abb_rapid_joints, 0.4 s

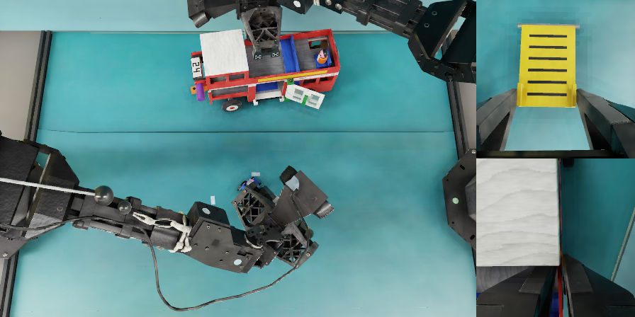R joints -34 40 -31 0 82 -43, 301 -24 104, 0 -1 -100, 99 15 0, 3. L joints -13 34 -2 43 47 -83, -17 -73 48, 42 -39 -82, -72 -70 -3, 45. Camera -149 8 809, 29 1 -96, 0 -100 -1
T_ROB_R: MoveAbsJ [-33.7,40.1,-31.5,0.3,82.1,-43.4], vmax, fine, tool0;
T_ROB_R: g_MoveTo 2.9;
T_ROB_L: MoveAbsJ [-12.5,34.2,-1.7,42.7,46.6,-82.8], vmax, fine, tool0;
T_ROB_L: g_MoveTo 45.3;

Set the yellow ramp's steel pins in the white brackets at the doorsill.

T_ROB_R: g_MoveTo 0.0;
T_ROB_L: MoveAbsJ [-7.0,39.8,-12.3,40.8,61.8,-89.4], vmax, fine, tool0;
T_ROB_L: g_MoveTo 0.0;
